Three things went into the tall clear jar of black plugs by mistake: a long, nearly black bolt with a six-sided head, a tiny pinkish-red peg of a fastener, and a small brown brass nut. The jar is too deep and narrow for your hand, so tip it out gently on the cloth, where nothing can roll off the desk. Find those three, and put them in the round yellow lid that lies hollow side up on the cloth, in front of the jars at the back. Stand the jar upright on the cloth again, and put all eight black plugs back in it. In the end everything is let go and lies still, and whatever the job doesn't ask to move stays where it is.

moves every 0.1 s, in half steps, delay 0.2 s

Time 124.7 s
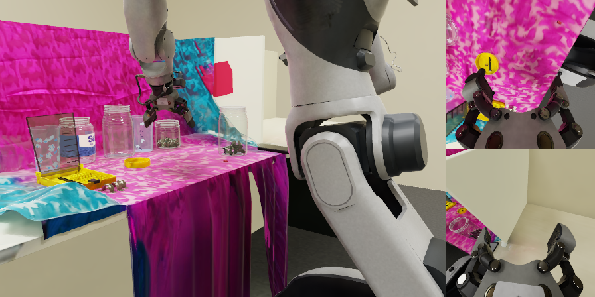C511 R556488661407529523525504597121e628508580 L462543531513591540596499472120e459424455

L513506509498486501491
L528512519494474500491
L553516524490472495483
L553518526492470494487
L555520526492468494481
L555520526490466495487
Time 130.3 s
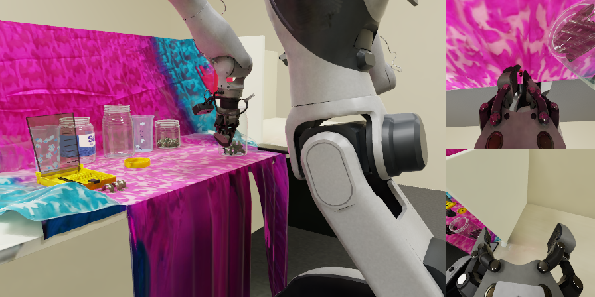C511 R556488661407529523525504597121e628508580 L500559552490599510567499574005e468436510

L462498492498524499496
L441498490496530501496
L431496491496532501496
L428496490496532501496
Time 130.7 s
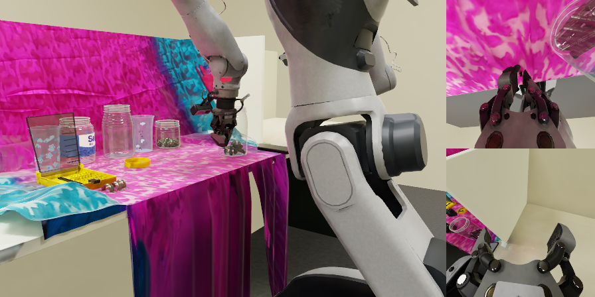C511 R556488661407529523525504597121e628508580 L496559551493599510576499565005e468433510

L428496490496532501496
L430498487496534501496
L430496489496534501496
L430496487494534502496
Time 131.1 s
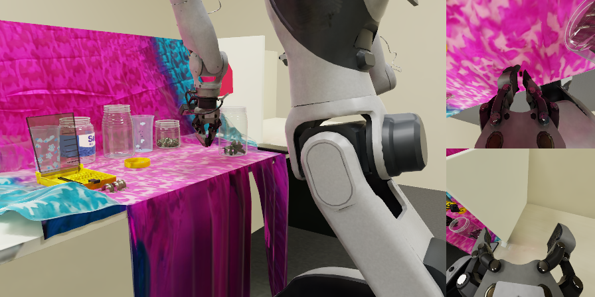C511 R556488661407529523525504597121e628508580 L484559549497600509590499544005e469426509

L430496489496534501496
L428500490496532501496
L426500488494532502496
L423504487494532502496e491510490
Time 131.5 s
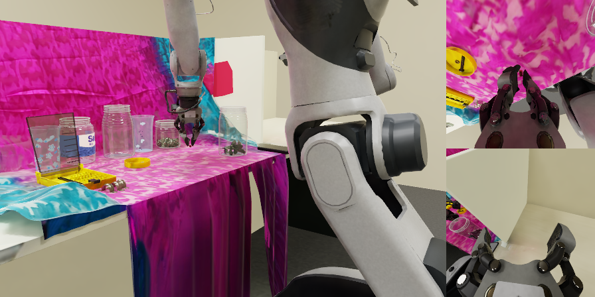C511 R556488661407529523525504597121e628508580 L470559547500600507599499517005e469423509

L423508487496532501496e488518487
L451508489498518501496
L451510489496516501496
L442516488496524499496
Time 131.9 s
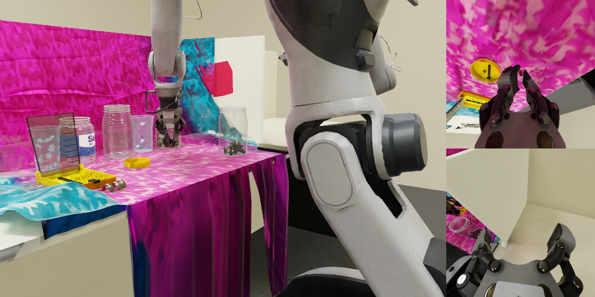C511 R556488661407529523525504597121e628508580 L456559546500600504600500496005e468425508

L438514487497520503496
L447516488499516502496
L451516489498516501496
L453514489496514501496
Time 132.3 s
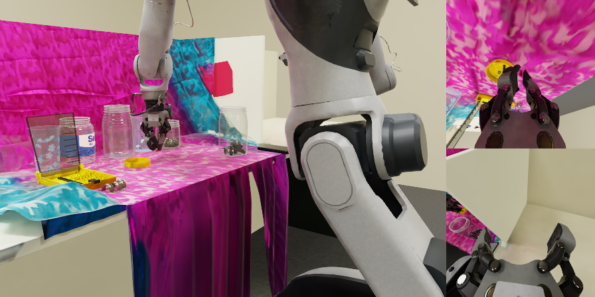C511 R556488661407529523525504597121e628508580 L447562544501600502598500482005e467429508

L462512492498512501496
L474510495498508501496
L479508493498506501496
L481506493498508501496
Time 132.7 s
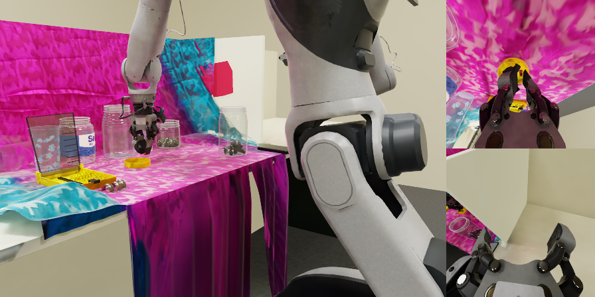C511 R556488661407529523525504597121e628508580 L439564543501600501596500472005e467434508

L482506495500506500496
L484506496500504500496
L486506494498504501496
L486506496498506501496
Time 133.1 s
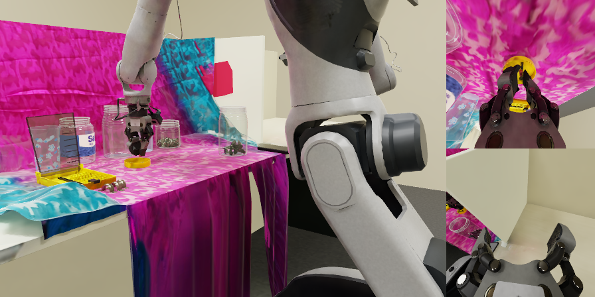C511 R556488661407529523525504597121e628508580 L435565542500600501595500468005e467436507

L489504497
L493502498
hold
hold
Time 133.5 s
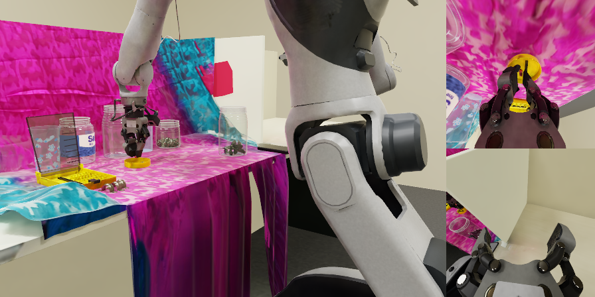C511 R556488661407529523525504597121e628508580 L433566542500600500594500465005e466438507

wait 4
L500512500
L500522500
L504518499500502500514
L502506499500502500510
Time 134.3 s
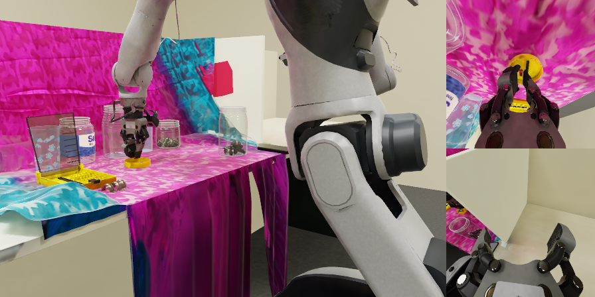C511 R556488661407529523525504597121e628508580 L432568541500600500594500465005e466439507

L500500500500500500506
hold
hold
hold
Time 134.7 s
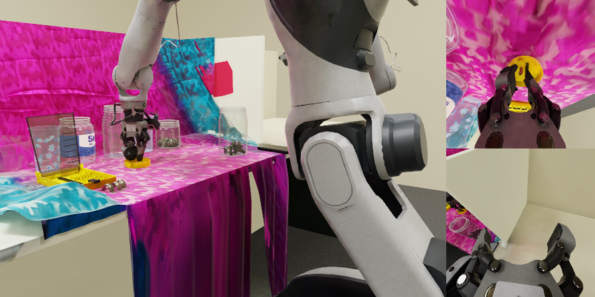C511 R556488661407529523525504597121e628508580 L433569541500600500593500465014e467440507

L502478499
L504456499
L523436491510498497500
L545428483517496495500
L559440475519496493514
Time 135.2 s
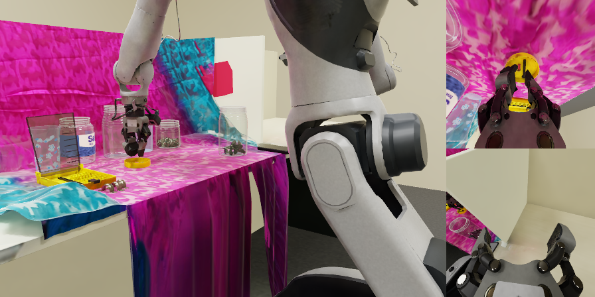C511 R556488661407529523525504597121e628508580 L435562541501600503594500465014e466433505

L558452479521496492514
L554464478517496493509e486452437
L552466477519494493534e486462431
L554468484523494491533
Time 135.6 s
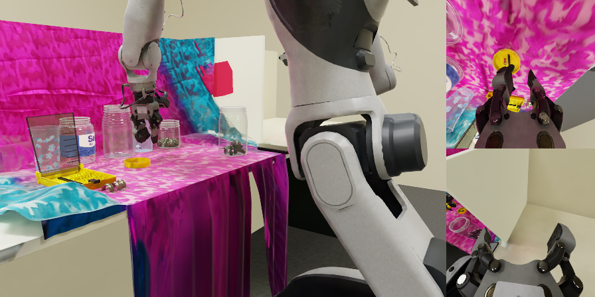C511 R556488661407529523525504597121e628508580 L446552536505599516595500467027e464419496

L540476486517496493521
L532480487513498494538
L526482490513498496534
L524484491512496497522
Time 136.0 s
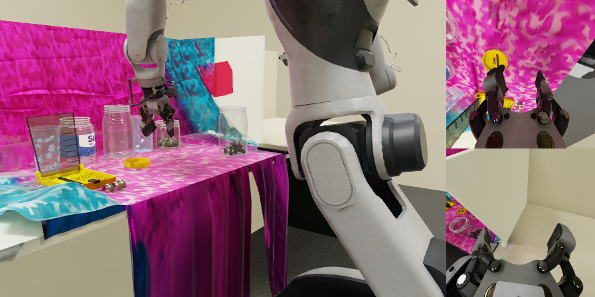C511 R556488661407529523525504597121e628508580 L455547533509595529595500470071e462413486

L519488493508498498505
L515490496508498498528
L512492497508498498528
L511492495506498498517
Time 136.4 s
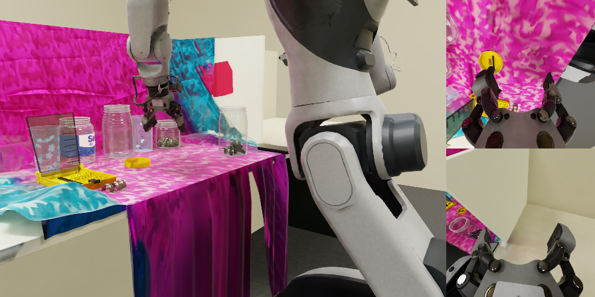C511 R556488661407529523525504597121e628508580 L459545532511593535596500471098e462412481

L511492495506498498500
L513490496506500498500
L512492497506500498500
L506494498
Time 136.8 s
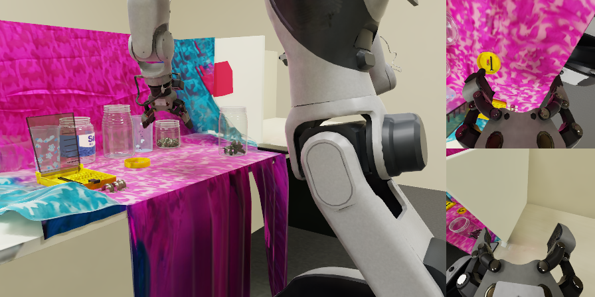C511 R556488661407529523525504597121e628508580 L461544531512592539596499472120e462411478

hold
hold
hold
hold
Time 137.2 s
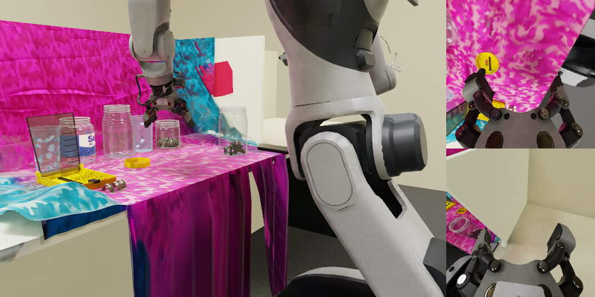C511 R556488661407529523525504597121e628508580 L462543530512591540596499472120e462411476

hold
hold
hold
hold
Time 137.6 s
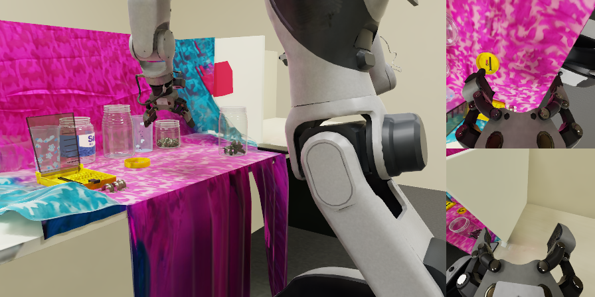C511 R556488661407529523525504597121e628508580 L462543530512591540596499472120e462411476

hold
hold
hold
hold
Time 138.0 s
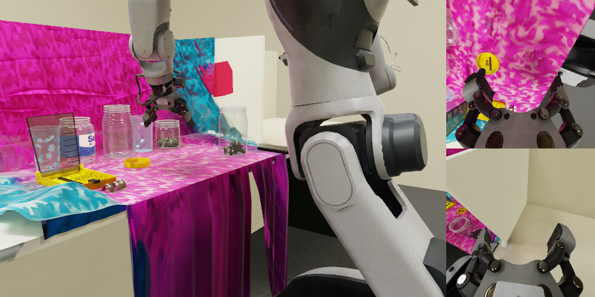C511 R556488661407529523525504597121e628508580 L462543530512591541596499472120e462411476

hold
hold
hold
hold
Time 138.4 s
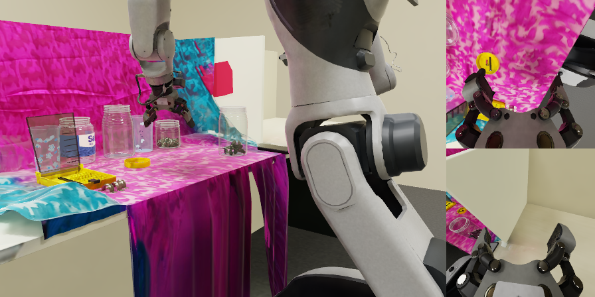C511 R556488661407529523525504597121e628508580 L462543530512591541596499472120e462411476

done
